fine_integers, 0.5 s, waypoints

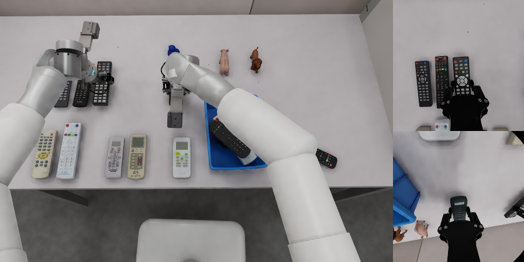R 603 15 37, 26 7 -96, 3 100 8, 45. L 648 261 38, 34 0 -94, -2 -100 -1, 48. Camera 148 -5 849, 36 -5 -93, -4 -100 3
60335,1472,3738,597,28737,1154,4544,64795,26062,3806,-30875,409,-5433,4804

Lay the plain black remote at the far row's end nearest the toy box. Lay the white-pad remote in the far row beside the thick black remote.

60248,1388,2103,473,28703,1196,6079,64774,25938,2404,-30832,393,-5341,6339
